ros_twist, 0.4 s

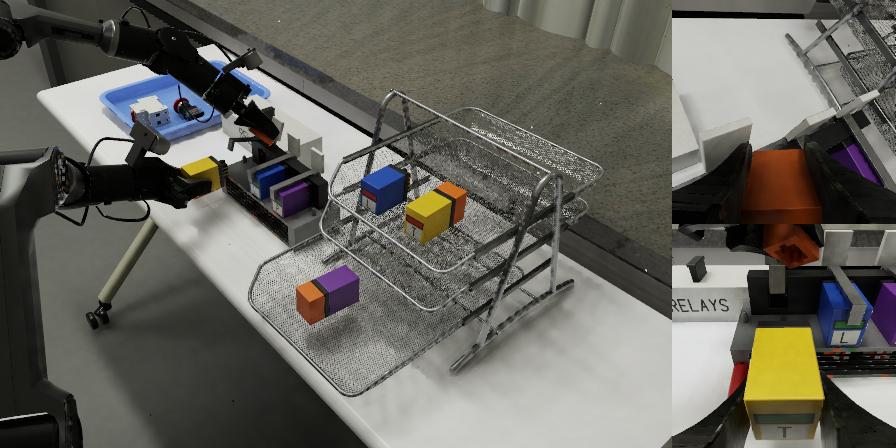R 395 93 83, 95 0 -33, 1 -100 3, 36. L 537 78 135, 53 -58 -61, -42 -81 40, 36. Camera 4 -789 704, 49 63 -61, 79 -61 1

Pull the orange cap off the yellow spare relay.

right_twist: {linear: {x: 0.000, y: 0.001, z: -0.002}, angular: {x: 0.00, y: 0.00, z: 0.00}}
right_gripper: {position: 0.020}
left_twist: {linear: {x: 0.000, y: 0.000, z: 0.001}, angular: {x: 0.00, y: -0.01, z: -0.01}}
left_gripper: {position: 0.020}
